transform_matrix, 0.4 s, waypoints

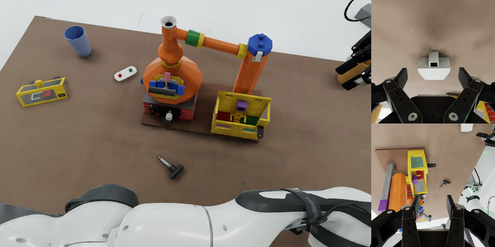R 526 -280 352, -19 50 -85, -98 -6 18, 48. L 294 -308 48, 49 13 -86, -27 96 0, 87. Camera 140 4 763, 45 8 -89, 19 -98 1
right matrix: -0.035 -0.982 -0.185 0.526 -0.863 -0.064 0.502 -0.280 -0.504 0.178 -0.845 0.352; gripper: 0.048
left matrix: -0.831 -0.271 0.485 0.294 -0.235 0.963 0.134 -0.308 -0.503 -0.002 -0.864 0.048; gripper: 0.087

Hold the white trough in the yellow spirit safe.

right matrix: -0.036 -0.982 -0.186 0.526 -0.863 -0.064 0.502 -0.280 -0.504 0.178 -0.845 0.352
left matrix: -0.832 -0.269 0.486 0.305 -0.232 0.963 0.136 -0.303 -0.504 0.000 -0.864 0.028
